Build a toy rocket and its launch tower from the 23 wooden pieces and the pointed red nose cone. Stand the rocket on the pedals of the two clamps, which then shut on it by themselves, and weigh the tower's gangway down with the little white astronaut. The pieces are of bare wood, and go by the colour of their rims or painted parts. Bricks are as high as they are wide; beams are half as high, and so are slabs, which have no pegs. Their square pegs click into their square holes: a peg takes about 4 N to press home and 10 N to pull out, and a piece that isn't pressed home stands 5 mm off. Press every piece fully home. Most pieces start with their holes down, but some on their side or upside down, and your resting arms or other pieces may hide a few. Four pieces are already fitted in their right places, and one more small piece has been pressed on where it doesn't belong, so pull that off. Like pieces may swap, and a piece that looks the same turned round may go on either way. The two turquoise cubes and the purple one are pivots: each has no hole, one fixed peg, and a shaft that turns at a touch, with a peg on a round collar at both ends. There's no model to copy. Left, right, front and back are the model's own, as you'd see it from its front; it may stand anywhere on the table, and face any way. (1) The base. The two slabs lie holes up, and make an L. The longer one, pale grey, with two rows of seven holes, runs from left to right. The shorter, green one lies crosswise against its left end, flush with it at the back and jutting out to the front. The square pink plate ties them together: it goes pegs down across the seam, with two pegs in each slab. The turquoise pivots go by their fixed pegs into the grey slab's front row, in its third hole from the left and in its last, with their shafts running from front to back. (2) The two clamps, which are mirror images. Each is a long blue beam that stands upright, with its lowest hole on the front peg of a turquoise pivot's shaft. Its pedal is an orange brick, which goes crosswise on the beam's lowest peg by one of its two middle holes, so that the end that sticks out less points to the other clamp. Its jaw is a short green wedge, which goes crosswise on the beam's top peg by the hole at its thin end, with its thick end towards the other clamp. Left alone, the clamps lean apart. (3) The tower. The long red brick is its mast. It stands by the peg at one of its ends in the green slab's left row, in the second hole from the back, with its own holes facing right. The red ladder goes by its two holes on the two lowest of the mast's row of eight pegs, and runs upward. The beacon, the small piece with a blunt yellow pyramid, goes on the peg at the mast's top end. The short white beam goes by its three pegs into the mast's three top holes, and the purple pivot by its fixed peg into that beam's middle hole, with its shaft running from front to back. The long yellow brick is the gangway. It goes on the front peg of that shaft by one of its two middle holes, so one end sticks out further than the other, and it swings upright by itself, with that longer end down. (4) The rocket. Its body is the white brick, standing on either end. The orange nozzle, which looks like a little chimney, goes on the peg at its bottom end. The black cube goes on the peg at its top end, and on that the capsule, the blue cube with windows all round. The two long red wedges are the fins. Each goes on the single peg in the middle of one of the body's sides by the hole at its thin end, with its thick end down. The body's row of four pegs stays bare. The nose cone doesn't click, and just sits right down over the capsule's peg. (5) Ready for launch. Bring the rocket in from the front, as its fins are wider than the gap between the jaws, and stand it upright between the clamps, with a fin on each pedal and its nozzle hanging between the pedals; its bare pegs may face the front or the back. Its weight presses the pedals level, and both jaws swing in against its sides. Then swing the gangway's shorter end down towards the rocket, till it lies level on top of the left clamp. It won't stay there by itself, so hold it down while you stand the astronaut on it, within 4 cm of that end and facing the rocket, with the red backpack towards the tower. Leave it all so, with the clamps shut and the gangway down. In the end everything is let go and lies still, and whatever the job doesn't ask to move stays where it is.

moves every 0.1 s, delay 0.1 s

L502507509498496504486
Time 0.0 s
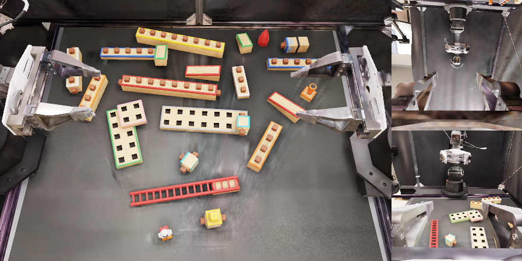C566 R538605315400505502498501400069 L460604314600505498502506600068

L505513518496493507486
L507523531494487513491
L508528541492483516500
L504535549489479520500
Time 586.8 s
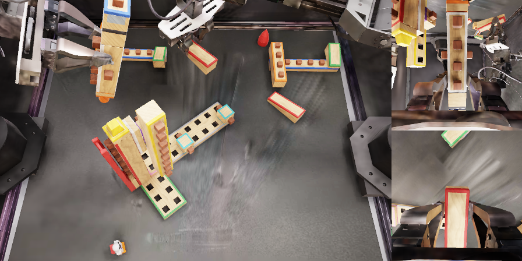C566 R496634364487599507421494438031 L470587330585550514485498599031

R511420488500538517490 L519464569499488499490
R514430488498535515490 L513469573498488498490
R516436489497532515490 L509474574498489499490
R515452494497528513490 L502500569489485501490
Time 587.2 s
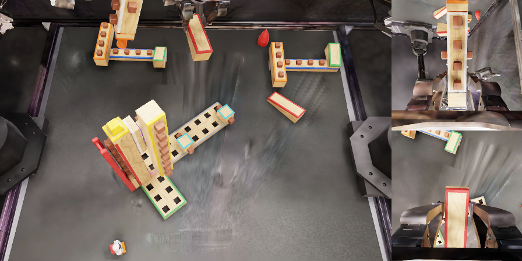C566 R498613358475596512406479475031 L477578352583550524473498596031

R513463497497524511490 L497524563480481502490
R507481501498518509490 L492548547473477503490
R502493505499514507490 L487561537470475505490
R501497508501508505490 L483571526470474506490
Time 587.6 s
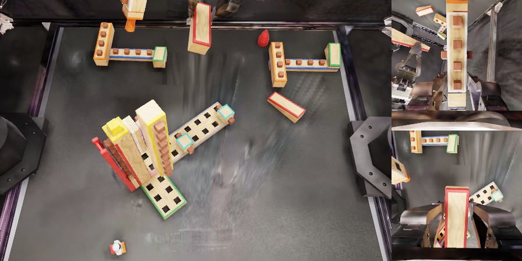C566 R501604353469594515405468502031 L477588373574560530450519585031

R501497509502504502490 L479576522470473507490
R502494509502502502490 L474576518471472507490
R503494509502502502490 L470575516471471507490
R502494509502502502490 L480568505469475505490
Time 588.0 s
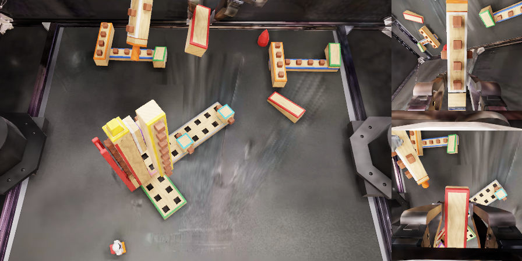C566 R500605353468593516406466506031 L472614381559576527424541551031

R502493509502502502490 L492560494467479501490
R502494509 L522528480470495491490
R501497507 L546498470474508481490
R501497507 L557471470481514473490
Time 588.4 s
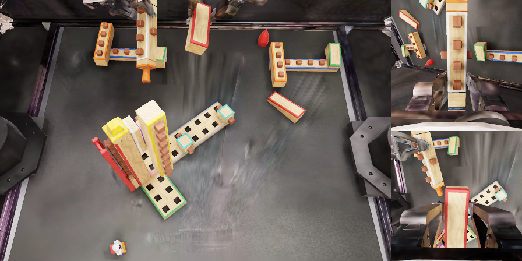C566 R500604354467593517406466506031 L474631379557582506419555519031

R501497505 L556457475486514470490
R501498503 L547452482490511472490
L539453486493509475490
L528460490495507480490
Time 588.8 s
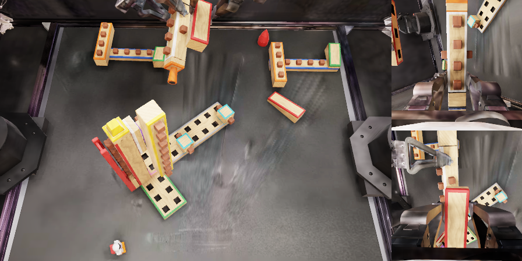C566 R501604355467593518407465507031 L493621371578560483443580519031

L521465491497506483490
L510475494499503489490
L504482495500502494490
L500486496500501496490
